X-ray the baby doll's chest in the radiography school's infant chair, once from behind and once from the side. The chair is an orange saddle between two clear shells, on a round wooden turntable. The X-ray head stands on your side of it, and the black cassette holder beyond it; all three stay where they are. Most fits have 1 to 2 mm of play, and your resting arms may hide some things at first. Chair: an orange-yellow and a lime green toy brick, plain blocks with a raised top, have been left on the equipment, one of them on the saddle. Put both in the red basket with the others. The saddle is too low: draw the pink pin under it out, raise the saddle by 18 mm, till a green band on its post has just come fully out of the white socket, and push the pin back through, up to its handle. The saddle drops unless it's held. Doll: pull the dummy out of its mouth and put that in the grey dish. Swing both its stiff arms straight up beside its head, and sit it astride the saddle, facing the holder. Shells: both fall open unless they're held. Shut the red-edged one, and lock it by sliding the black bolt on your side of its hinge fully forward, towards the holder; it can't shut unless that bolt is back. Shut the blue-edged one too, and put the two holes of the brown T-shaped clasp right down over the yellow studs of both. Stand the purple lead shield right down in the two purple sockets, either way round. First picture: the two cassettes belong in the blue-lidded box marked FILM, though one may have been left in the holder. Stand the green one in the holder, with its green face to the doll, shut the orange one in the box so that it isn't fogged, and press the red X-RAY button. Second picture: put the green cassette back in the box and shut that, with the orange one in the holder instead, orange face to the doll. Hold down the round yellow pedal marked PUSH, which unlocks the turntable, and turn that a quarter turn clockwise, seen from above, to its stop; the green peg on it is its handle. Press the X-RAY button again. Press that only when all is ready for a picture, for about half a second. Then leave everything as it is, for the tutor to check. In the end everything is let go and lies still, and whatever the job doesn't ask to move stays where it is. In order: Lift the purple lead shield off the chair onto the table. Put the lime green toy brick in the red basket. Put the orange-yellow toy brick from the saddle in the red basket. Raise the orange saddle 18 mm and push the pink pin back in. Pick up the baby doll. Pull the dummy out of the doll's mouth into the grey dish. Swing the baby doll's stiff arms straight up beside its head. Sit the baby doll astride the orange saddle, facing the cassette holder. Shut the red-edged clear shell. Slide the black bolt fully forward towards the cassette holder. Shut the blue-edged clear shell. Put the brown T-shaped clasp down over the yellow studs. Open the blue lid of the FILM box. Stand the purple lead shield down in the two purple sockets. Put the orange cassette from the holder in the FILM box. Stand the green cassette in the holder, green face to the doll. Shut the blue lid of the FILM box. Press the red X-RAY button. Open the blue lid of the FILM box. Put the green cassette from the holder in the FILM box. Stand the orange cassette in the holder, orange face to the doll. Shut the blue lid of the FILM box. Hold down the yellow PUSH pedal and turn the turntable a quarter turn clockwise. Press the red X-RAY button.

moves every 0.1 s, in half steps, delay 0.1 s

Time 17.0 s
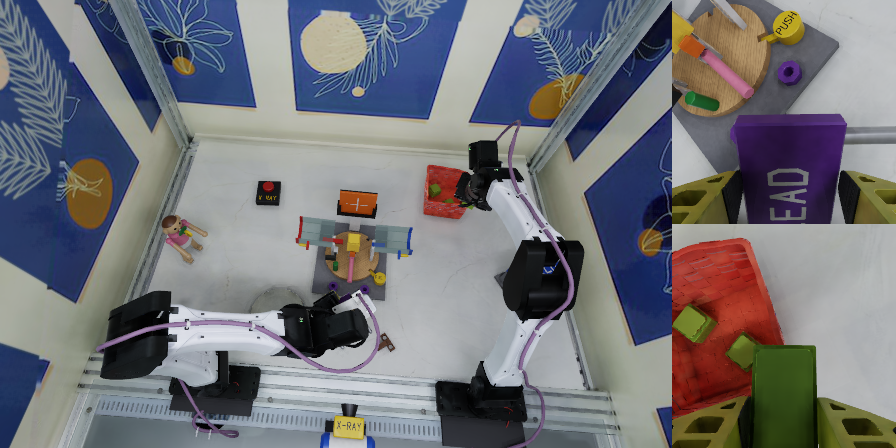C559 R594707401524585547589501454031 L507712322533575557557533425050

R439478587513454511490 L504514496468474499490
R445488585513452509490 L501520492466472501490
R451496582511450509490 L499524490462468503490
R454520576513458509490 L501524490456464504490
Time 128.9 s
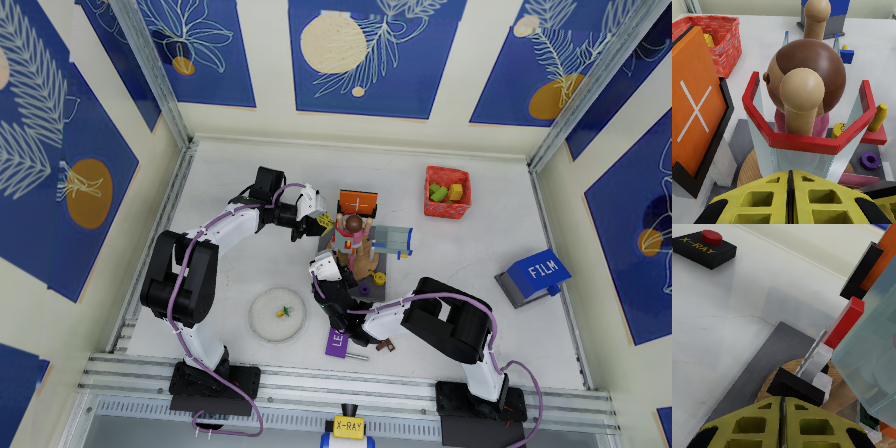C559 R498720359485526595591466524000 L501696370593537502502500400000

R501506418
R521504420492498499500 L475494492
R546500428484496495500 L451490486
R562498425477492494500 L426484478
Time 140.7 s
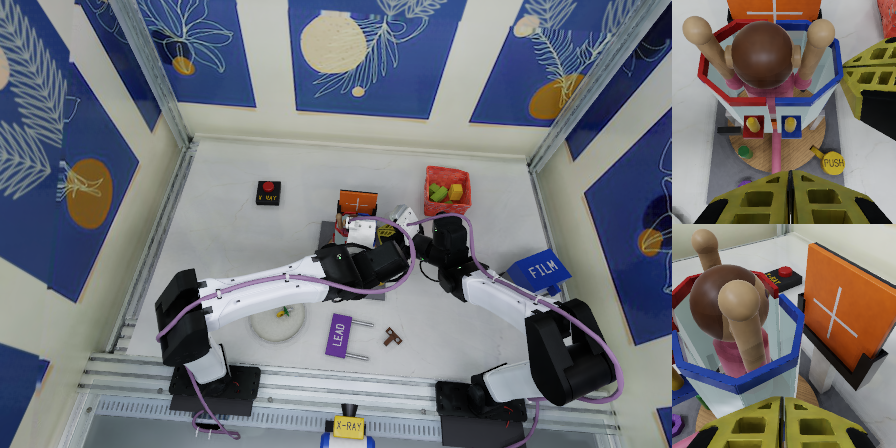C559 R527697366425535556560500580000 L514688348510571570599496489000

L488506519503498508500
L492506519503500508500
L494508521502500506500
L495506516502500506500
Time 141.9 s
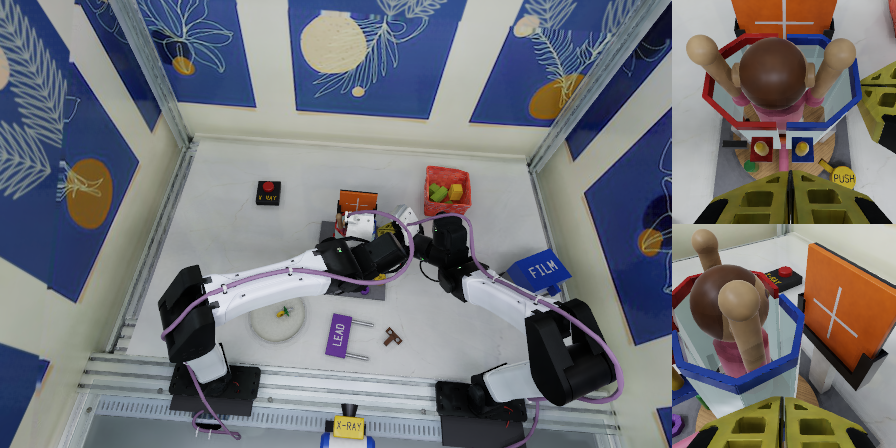C559 R527697366425535556560500580000 L513689352508570571600498490000

L492502501
L494502500
L496500500
hold
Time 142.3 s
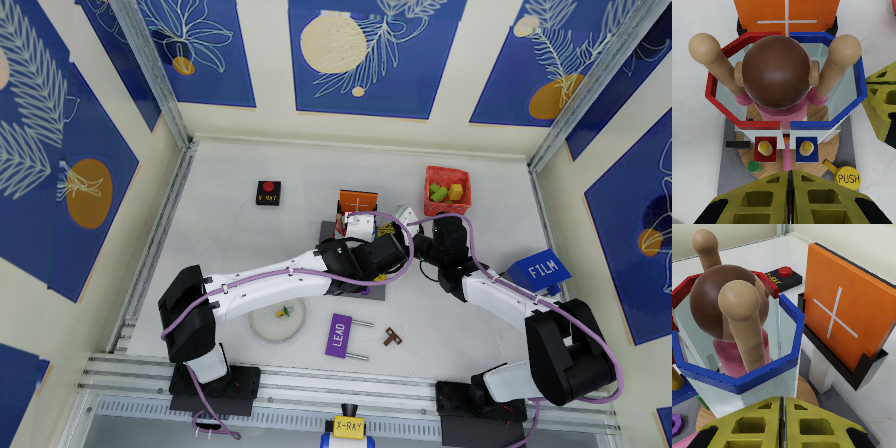C559 R527697366425535556560500580000 L512690352507570571599500490000

hold
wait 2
L518510478500510498529
L535522457500520498529
L548530444500528498519
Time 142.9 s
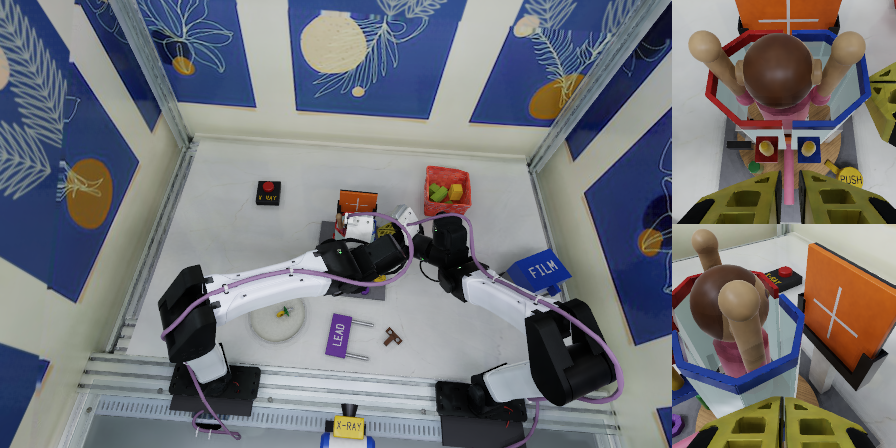C559 R527697366425535556560500580000 L512691352507570571599501489018

L553530431500534496500
L552530427499534492500
L546528428499534490500
L548524426497536488500
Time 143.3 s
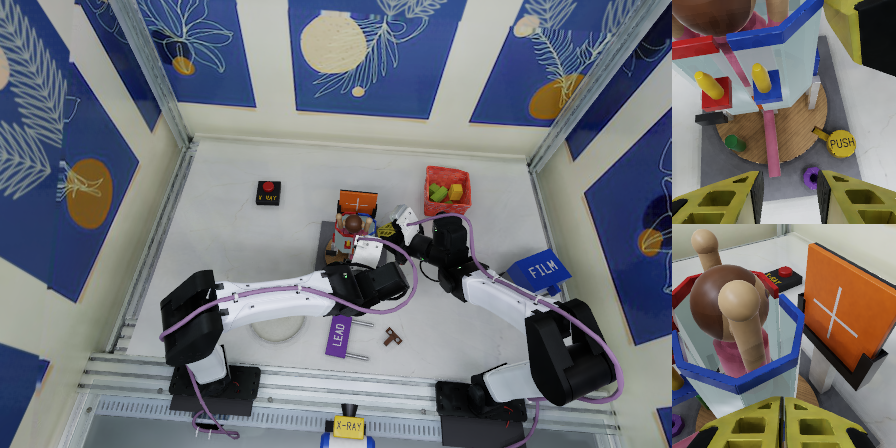C559 R527697366425535556560500580000 L516699344512571570597505477028

L550522424497536486500
L552522423497536484500
L552526419495536486500
L554526419495538486500
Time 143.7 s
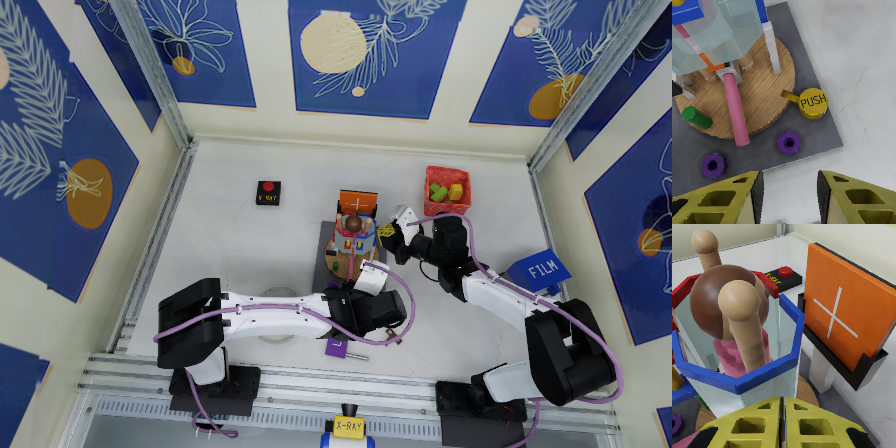C559 R527697366425535556560500580000 L520708332524570567592506461028

L554524421495536484500
L552530419495538486500
L549534418493538487500
L546536420493536489500
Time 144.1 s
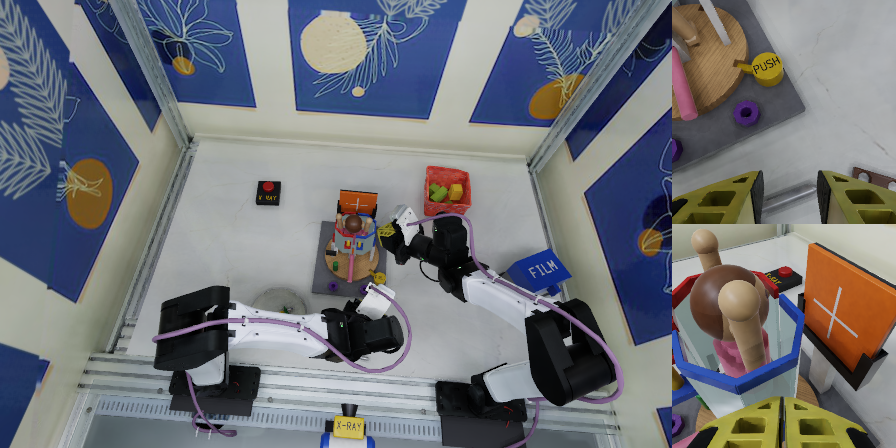C559 R527697366425535556560500580000 L524715322535570562585505447028

L541524436493528491500
L535526443493524493500
L532530449494522495500
L524538448492524497500
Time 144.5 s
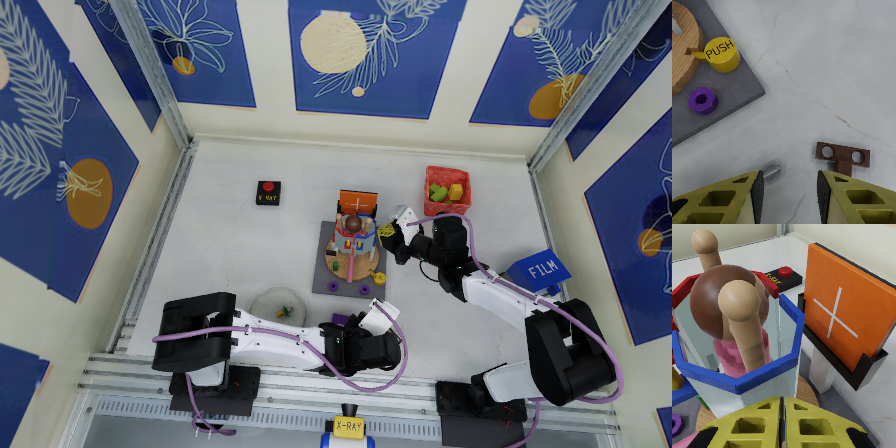C559 R527697366425535556560500580000 L528719315544568558578503438028

L520538450492522499500
L522530454492520497500
L523524458492518497500
L521522460492516499500
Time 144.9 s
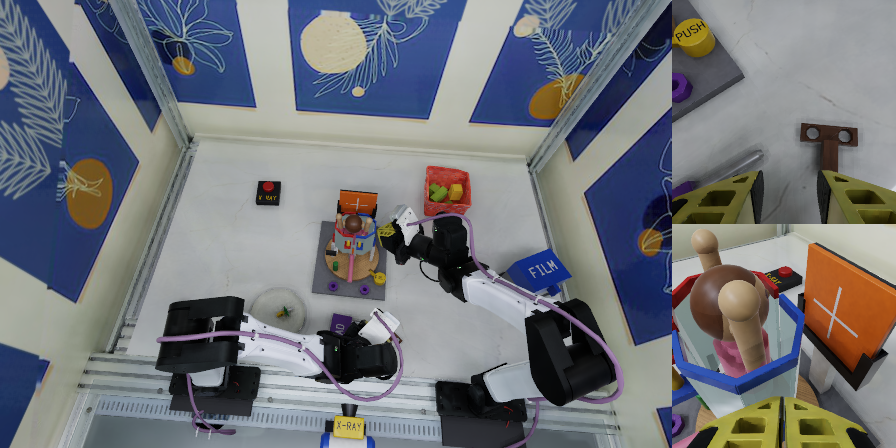C559 R527697366425535556560500580000 L528723311548569555574502433028

L519522460492516499500
L517524460492516499500
L515526461492516501500
L513522467492514501500
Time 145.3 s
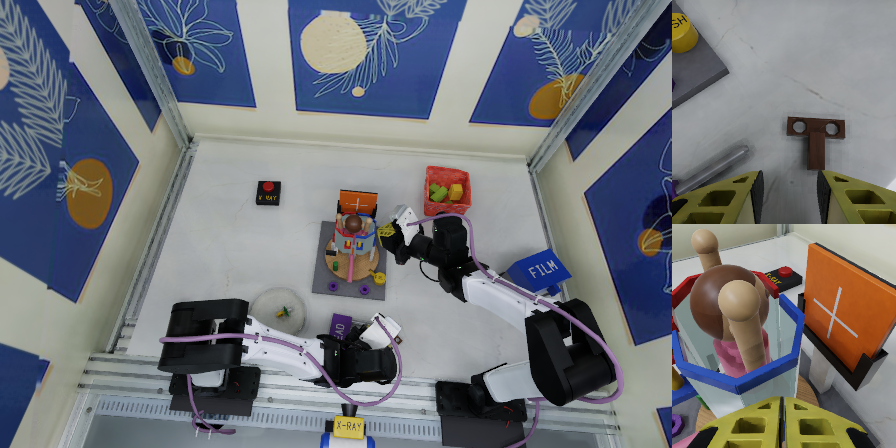C559 R527697366425535556560500580000 L529724309550568554572502431028

L515518469492512501500
L514514473492512499500
L512514473492510501500
L512514473492510501500
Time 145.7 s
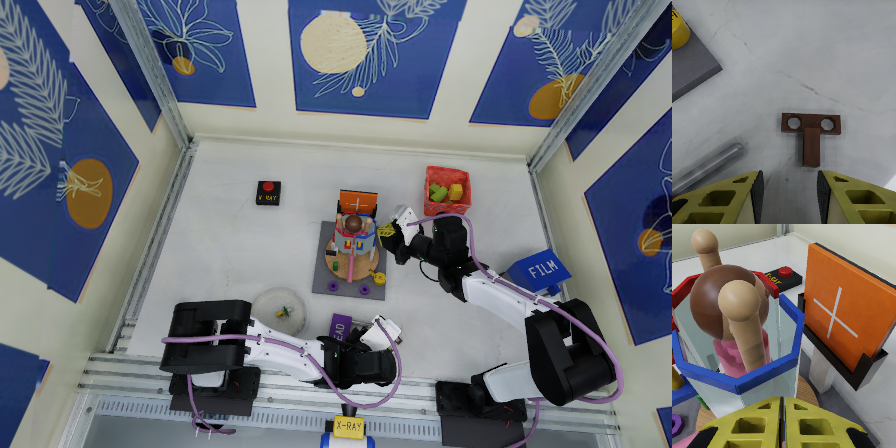C559 R527697366425535556560500580000 L530725308551568553571502430028

L512514475492510501500
L510510479494508500500
L509504485496506498500
L505500492
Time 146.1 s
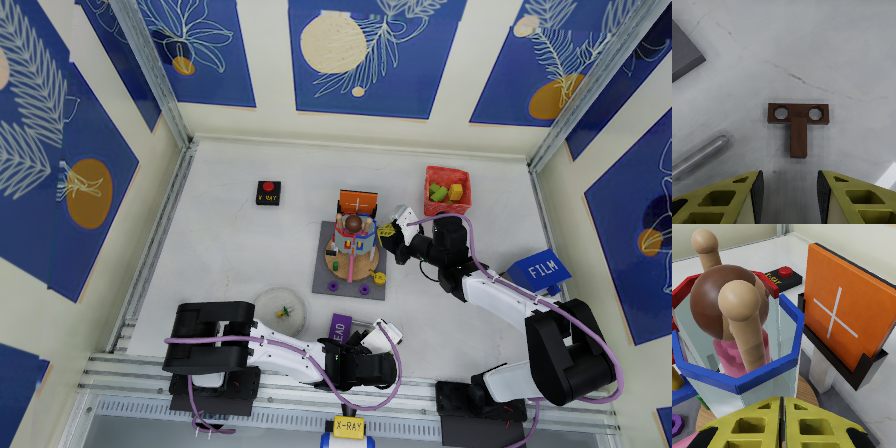C559 R527697366425535556560500580000 L531727306552570549569500427028

L504498498
hold
hold
hold
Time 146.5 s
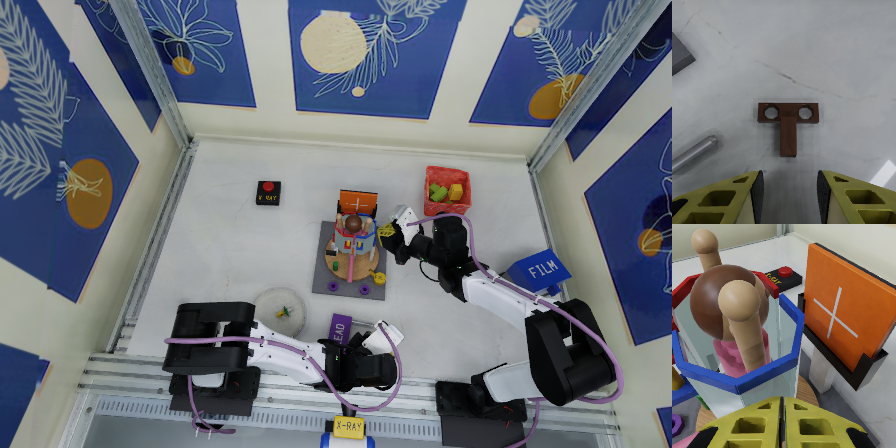C559 R527697366425535556560500580000 L531727305553570548567499426028

L505510512
L512518519502498500500
L512518519
L514516519
L516508525502496498500
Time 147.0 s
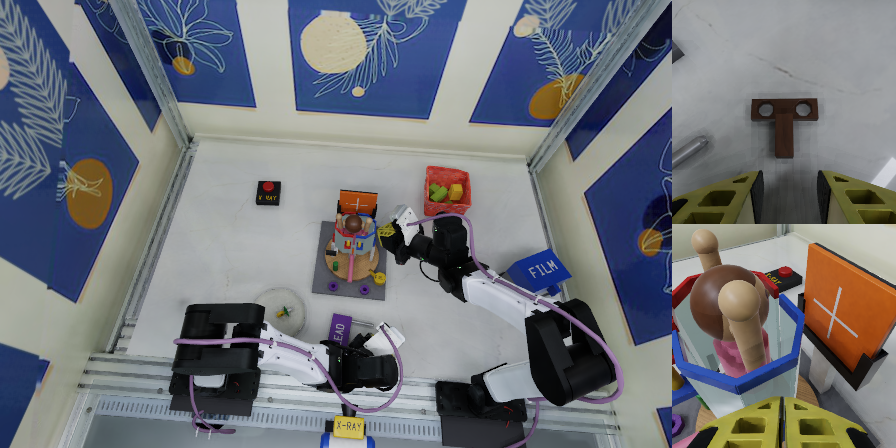C559 R527697366425535556560500580000 L532730305553571547566501425028

L518508525
L518502521
L520496518
L524492520502496496500
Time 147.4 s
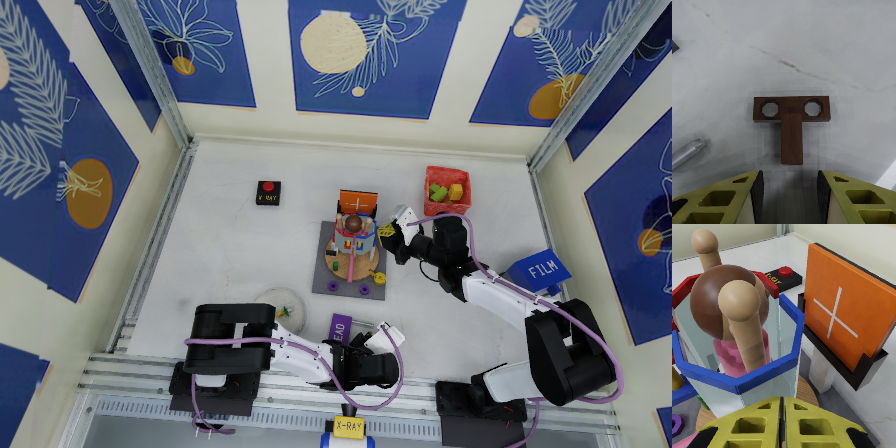C559 R527697366425535556560500580000 L532734306551571548567502425028

L526496522
L526498524
L522498522
L516498519
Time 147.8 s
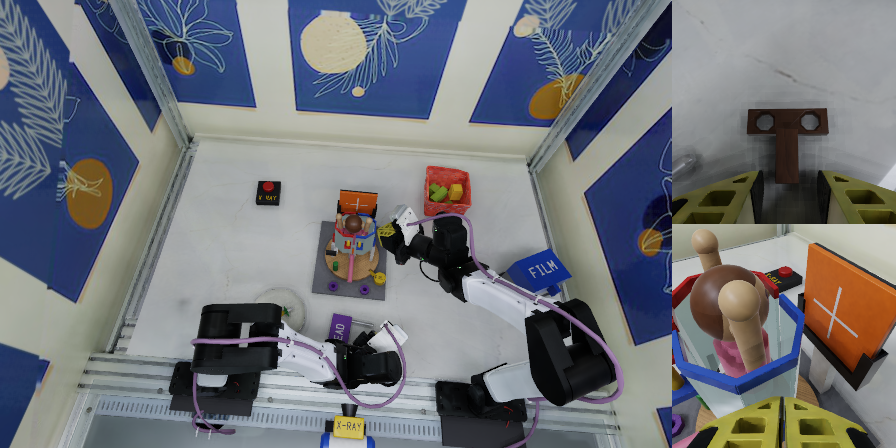C559 R527697366425535556560500580000 L535734308552570549567502426028

L511498515
L507498513
L507498513
L505498514
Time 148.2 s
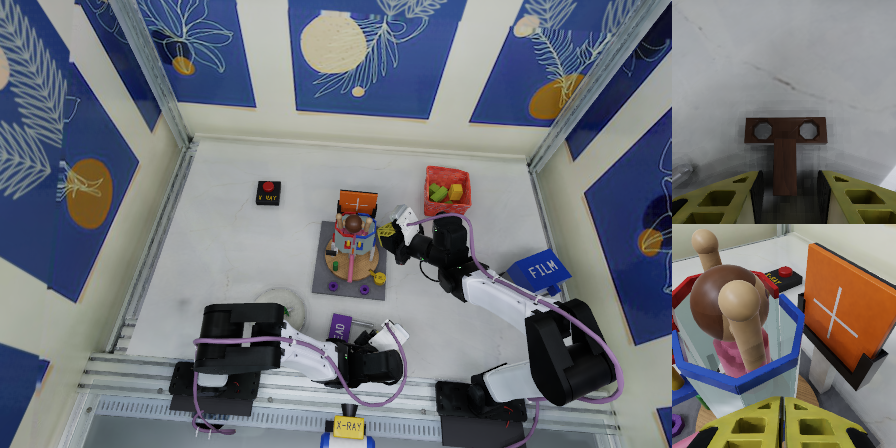C559 R527697366425535556560500580000 L536734308553570549567502426028

L505498512
L500498506
hold
hold
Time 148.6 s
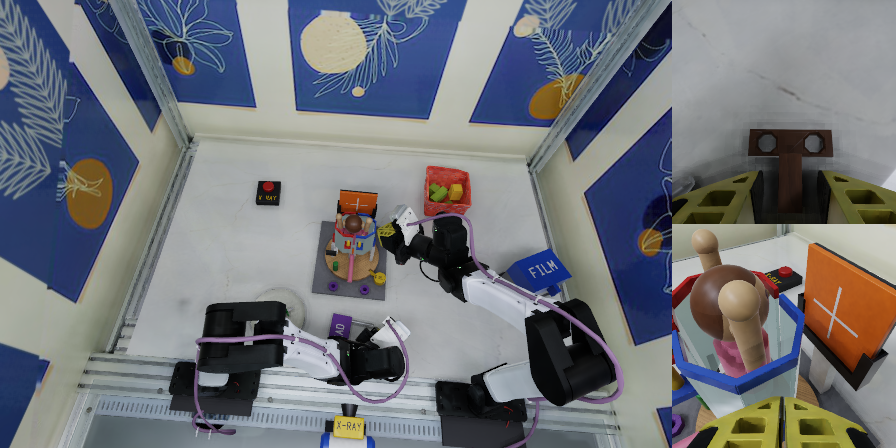C559 R527697366425535556560500580000 L536734310552570549568501427028

hold
L500498500500500500472
L500498500500500500472
L500498500500500500490
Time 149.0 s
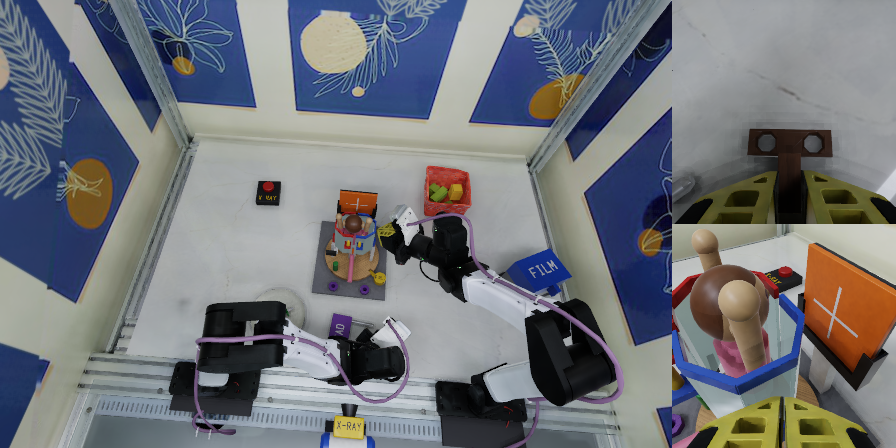C559 R527697366425535556560500580000 L537734310552570549568501427011

L496502498500500502490
L498500498500500500490
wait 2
L482468499
L464434501
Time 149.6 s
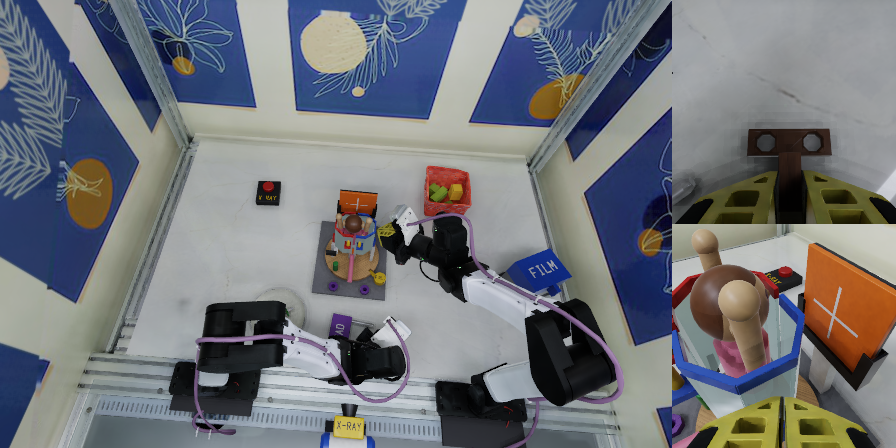C559 R527697366425535556560500580000 L537734310552570549568502427010

L450404522500488500490
L445386545500474496490
L437396567500460498490
L434404580500450500490
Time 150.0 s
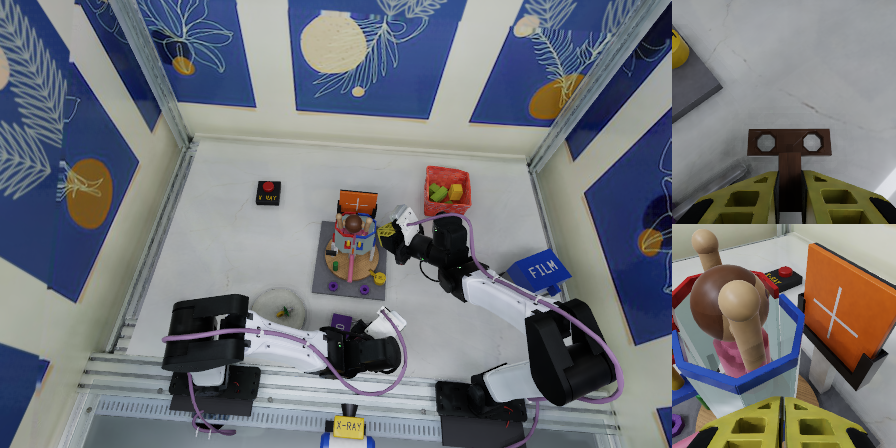C559 R527697366425535556560500580000 L532723312551570550570501428010

L431404582500444500490
L427400584502442498490
L423396585504442498490
L417396583504440498490
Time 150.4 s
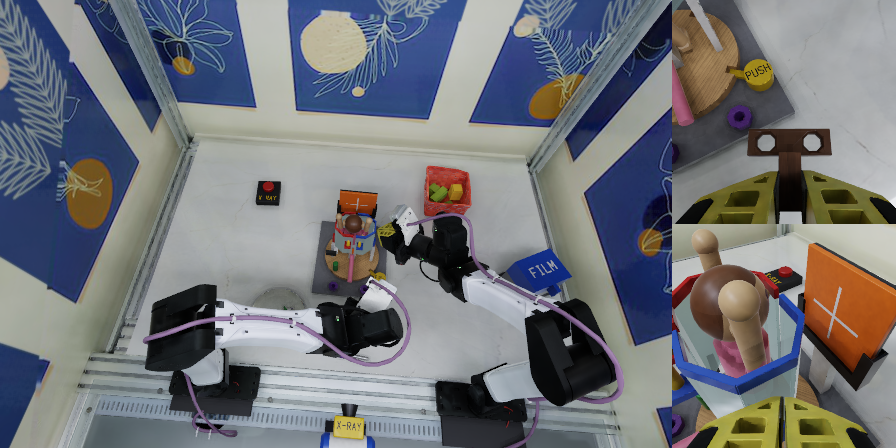C559 R527697366425535556560500580000 L524709325535572560586501449010

L423392585504440498490
L429388584506442498490
L442408577506450498490
L451440566506460502490
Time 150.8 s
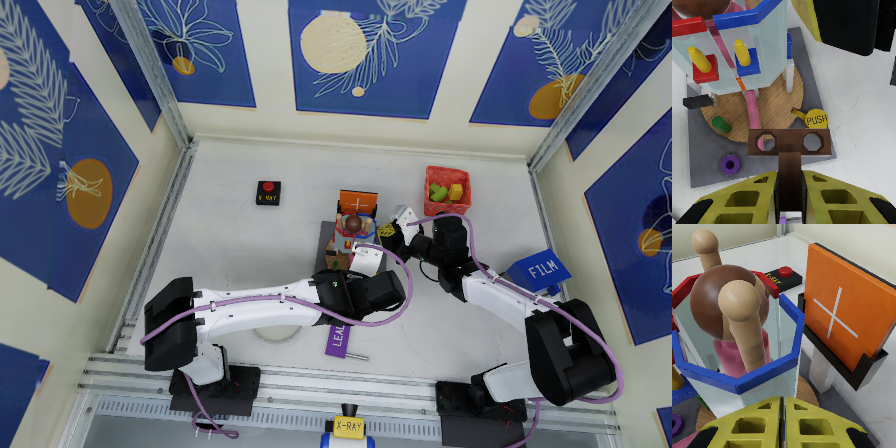C559 R527697366425535556560500580000 L517692338521571567596497473010

L460476551503470508490
L469492541503476510490
L479496536504484506490
L485496531506488503490
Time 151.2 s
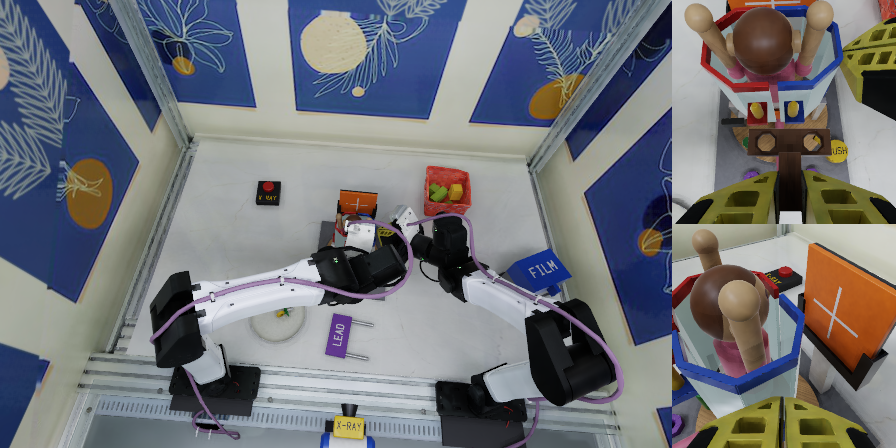C559 R527697366425535556560500580000 L513688345511572568599498485010

L489498531506490502490
L494500529506492502490
L498500528506494502490
L502498528508496499490
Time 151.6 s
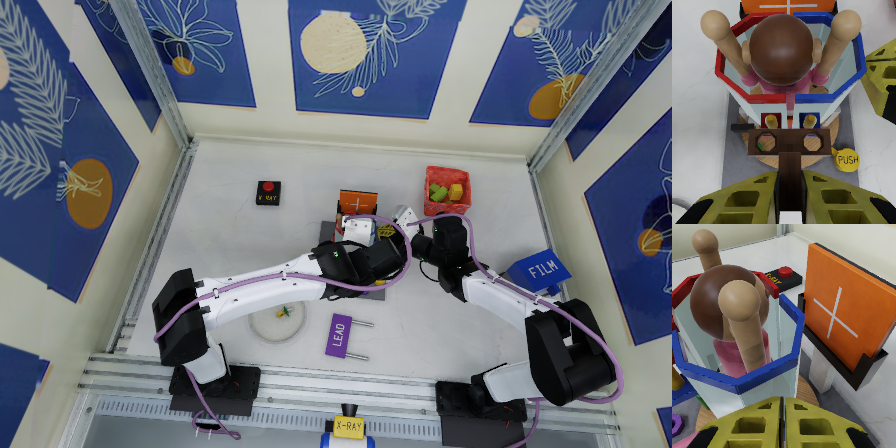C559 R527697366425535556560500580000 L511689348508573568599500489010

L506498530508498497490
L508494525508498497490
L508496519508498497490
L507498513506498498490
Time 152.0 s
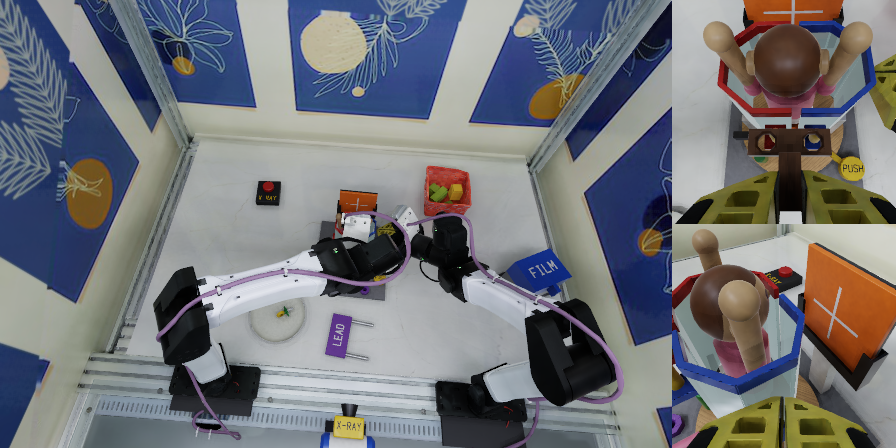C559 R527697366425535556560500580000 L510689350507572569599501489010

L507496513506498498490
L505496512506498498490
L505496512506498498490
L505496512506498498490
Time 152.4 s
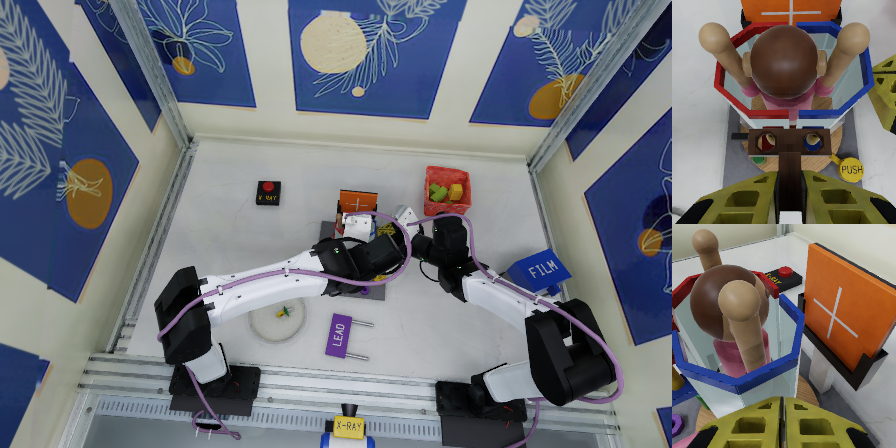C559 R527697366425535556560500580000 L511689350507572569599500489010

L501496510
L498498506
L496498504
L496500502
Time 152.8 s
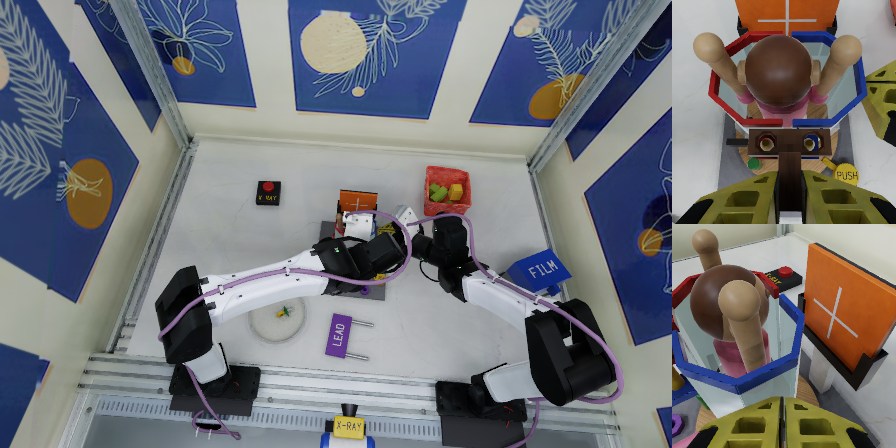C559 R527697366425535556560500580000 L512689352508571570599499490010

L496500500
hold
hold
hold
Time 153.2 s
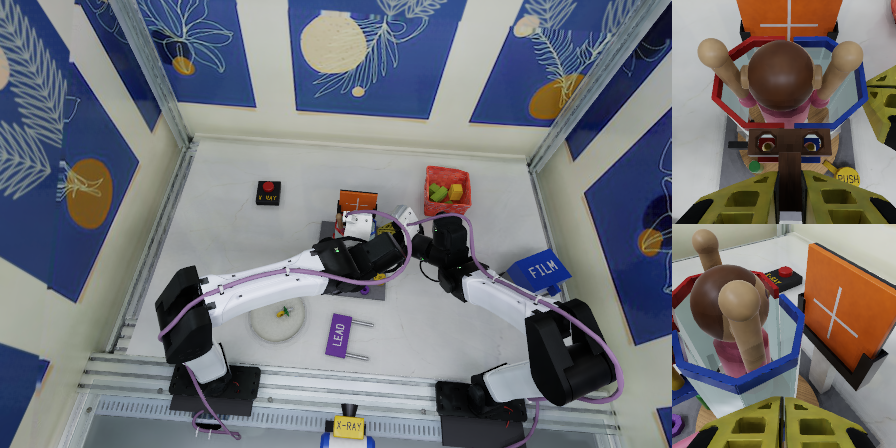C559 R527697366425535556560500580000 L512688352508570571600499490010

hold
hold
hold
L498504498
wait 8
L502504498
L504510496498500502490
L503514494498502504490
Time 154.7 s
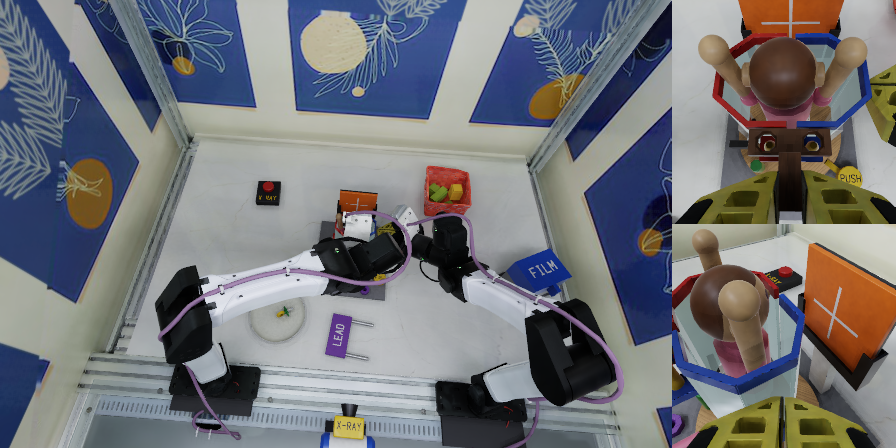C559 R527697366425535556560500580000 L511689352507570571600500490010

L505518494496502504490
L503522494497502506490
L504520496497502506490
L504522496498502504490
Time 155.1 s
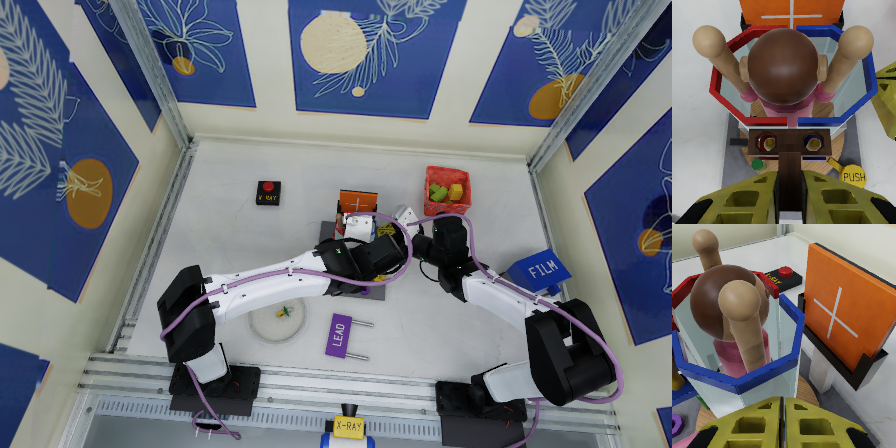C559 R527697366425535556560500580000 L511691352506571570600501490010

L504524496500500502490
L503524494502500500490
L502524496
L502522496504500500490
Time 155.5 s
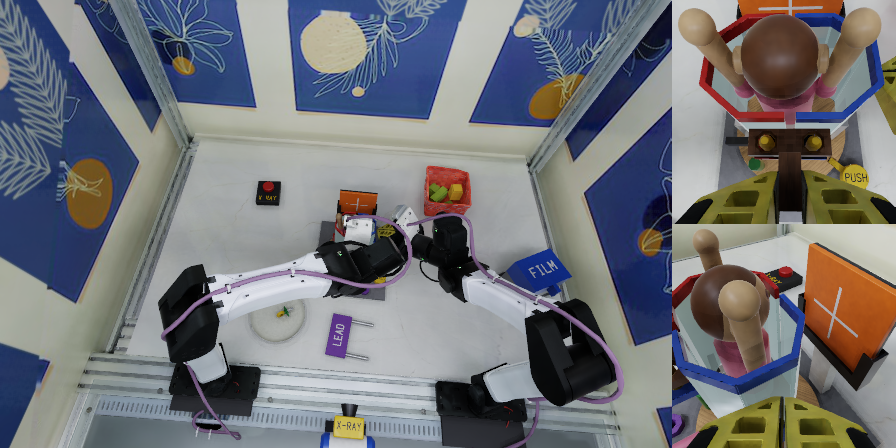C559 R527697366425535556560500580000 L512694352506571571599501490010

L500518498
L500516498504500498490
L500500500500500500490
L500500500500500500490
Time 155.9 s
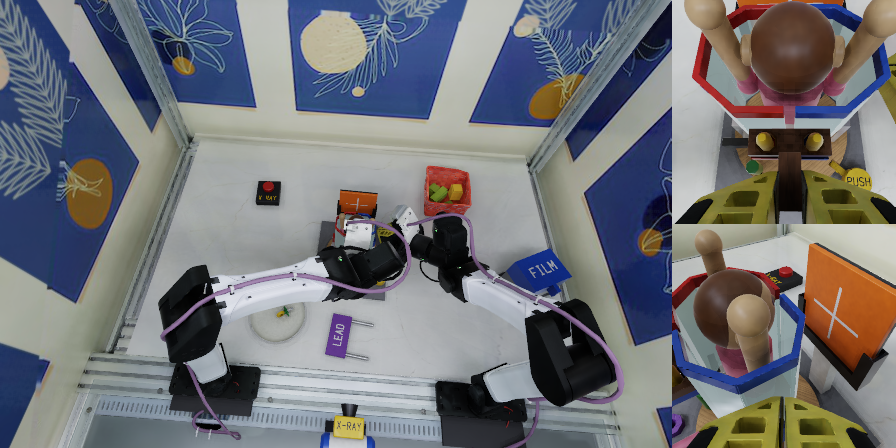C559 R527697366425535556560500580000 L512695352506568573600501490010

hold
hold
hold
R523500482 L500500500498500500516
R547498462498500500500 L500500500498500500516
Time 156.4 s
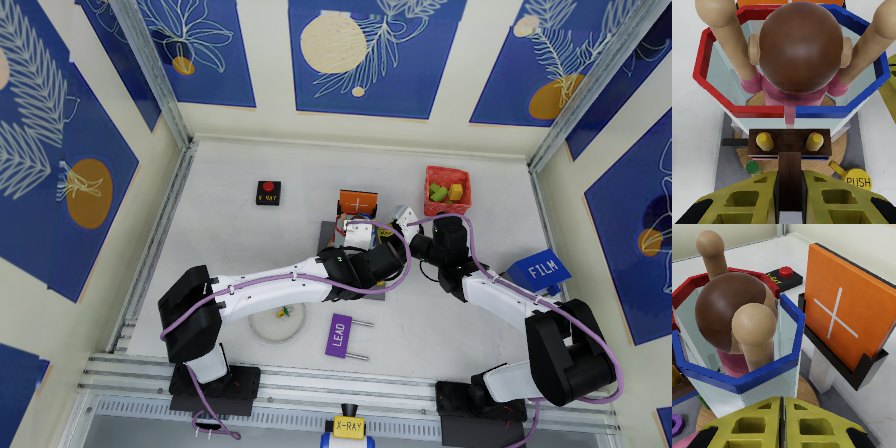C559 R526697365425535556560500580000 L512695352506568573600501490011

R568500448 L500500500498500500513
R571514466494508495500
R578522473487520491500
R578524470479528488500
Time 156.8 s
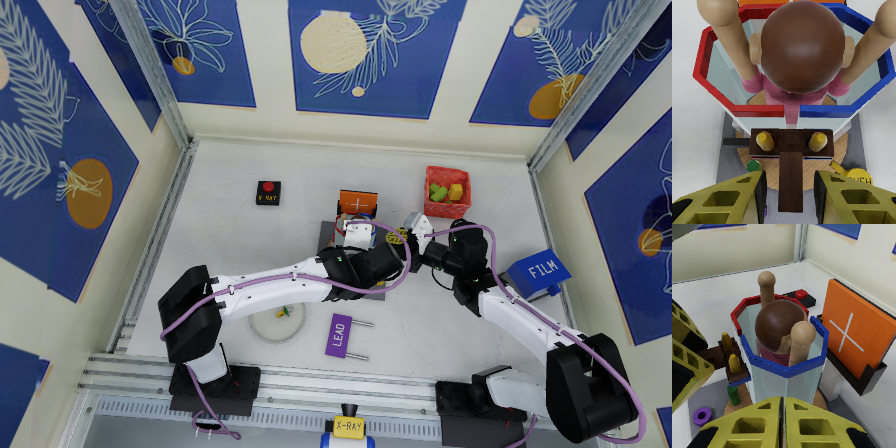C559 R530688357419526553554497584000 L511695352506568573600501490025

R585516463479534488500
R573526482479532488500 L504498500
R583542487473536488500 L501492490500500500500
R596556490465542487500 L498484480498500502500
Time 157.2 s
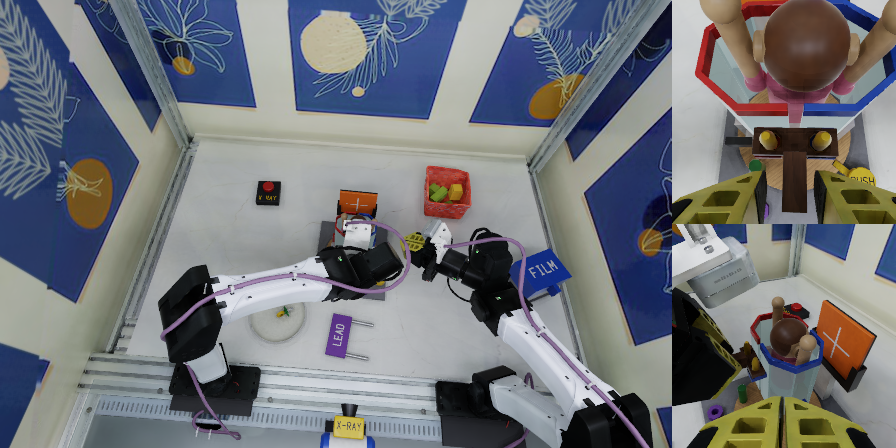C559 R536679349421522557557493582000 L511696352505569572600502491025

R609548481465548487500 L496476472
R614544477469550489500 L495470468
R616556476467552489500 L499468464502500494500
R619568480463554489500 L499462464505500492500
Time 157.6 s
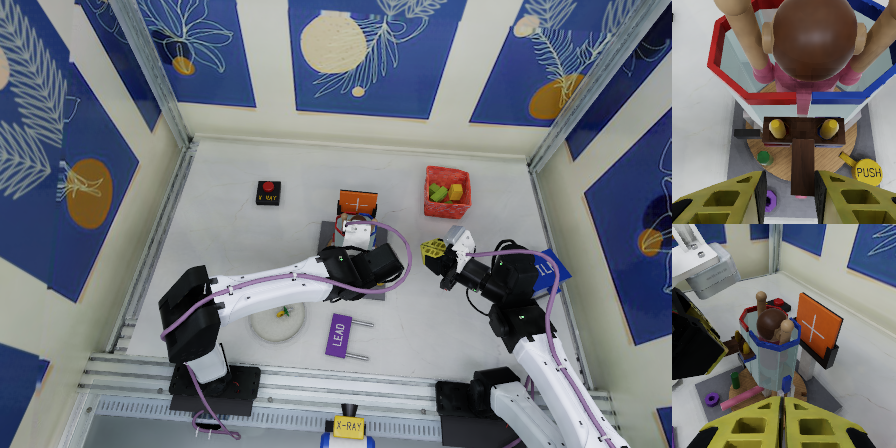C559 R548674344429522567567494574000 L510695350503571571599505490025

R618578476459554491500 L501472458497500490500
R616580472459554493500 L502482450491500491500
R604580471461548495500 L504490450487500491500
R602580472464544497500 L501506444479502492500
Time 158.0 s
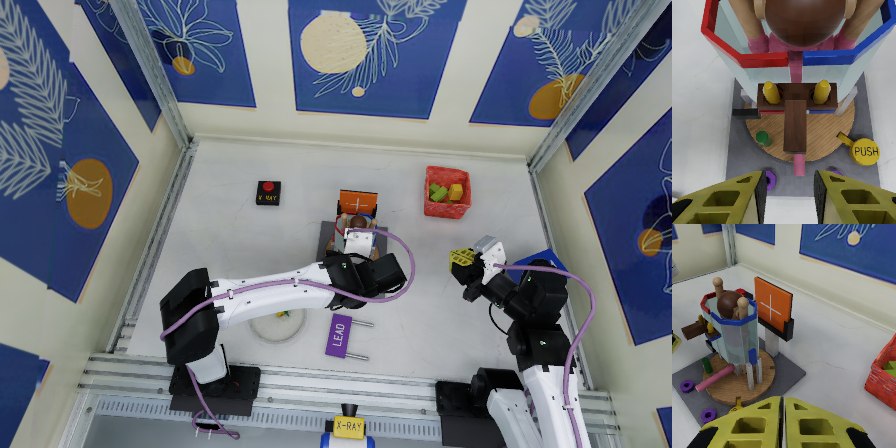C559 R561674340442525578579495561000 L510696345503572569599506490025

R604580471466544497500 L499520440471502492500
R602580474466542499500 L499528440469502494500
R598574474468538501500 L495536440467504495500
R596570476470536502500 L493542440466504497500
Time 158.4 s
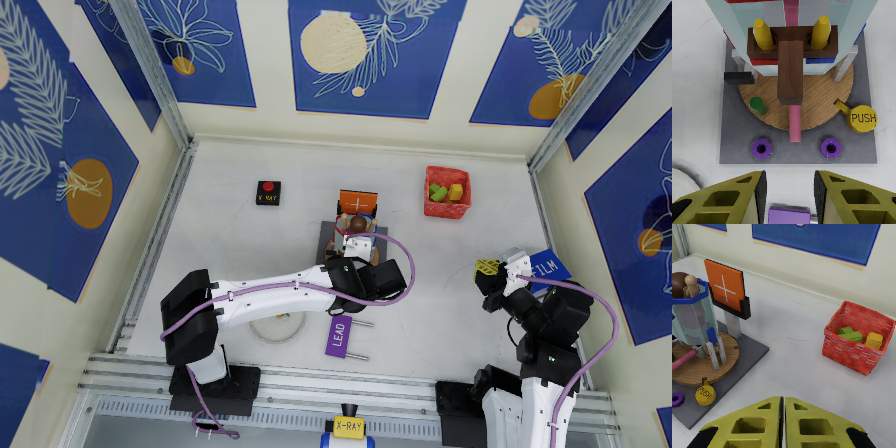C559 R577677336461528587591495542000 L510700339504580559599504489025

R601566478472534504500 L489550441464504499500
R573558482474526506500 L486542449472502502500
R569558480477524508500 L484544451472502502540
R570558476479524508500 L482548449470502504540
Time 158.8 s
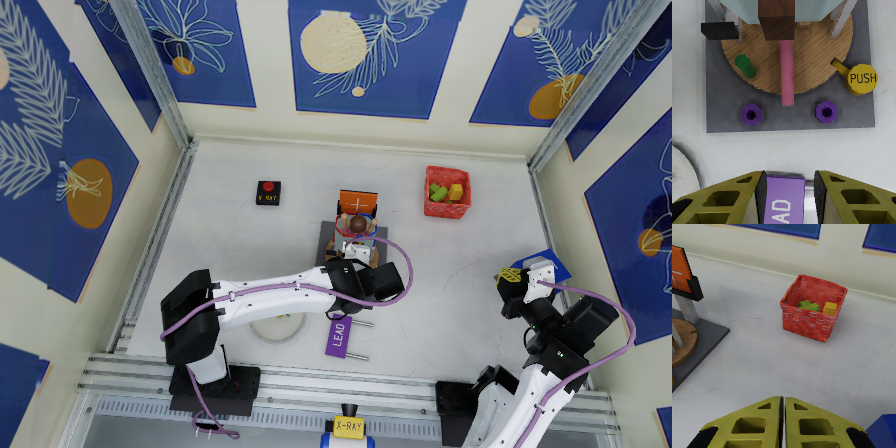C559 R590682334474532591596496529000 L510705333506588548599501486035

R590564473479532508500 L479556446466504505522
R576564474479528510500 L482548451470504504500
R570562474481526510500 L482546455472502506500
R574564474481526512500 L483544461474502506500
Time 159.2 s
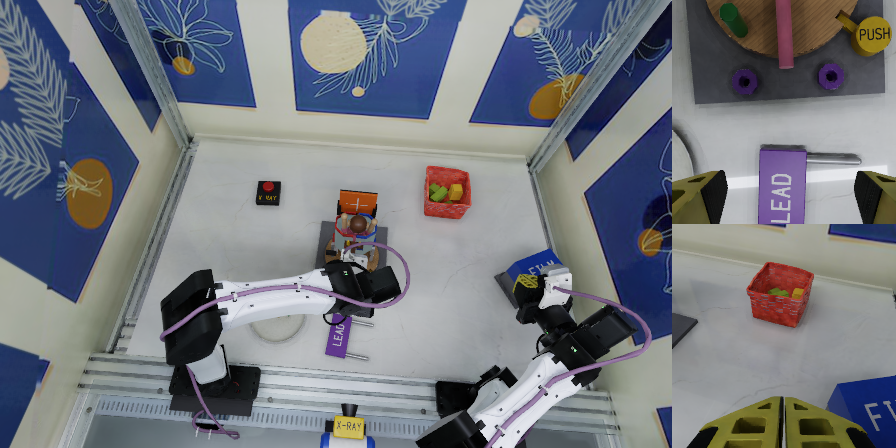C559 R602685332485534593598494518000 L509710327506593537599500484066

R588570473481532514500 L479550462472502506500
R574566476481528516500 L477546466477502508500
R572566478483526511500 L481542467476502506500
R579568479485528509500 L485538469478504504500
